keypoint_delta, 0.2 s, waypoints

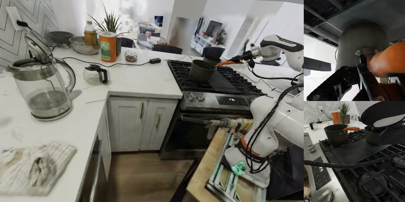R 754 310 1092, -68 64 37, -47 1 -88, 29. Camera 467, 10 62 78, 99 -15 0

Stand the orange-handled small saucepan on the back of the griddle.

R500497499515501525488502475
